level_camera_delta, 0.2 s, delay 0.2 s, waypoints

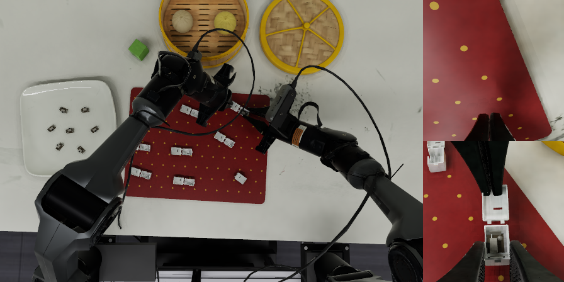R 99 659 98, -71 58 40, 49 -1 87, 15. L 42 657 126, 43 90 -7, 44 -14 89, 0. Camera 696, 1 100 5, 100 -1 0

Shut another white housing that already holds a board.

R499514498499500500485 L513495492504500507500
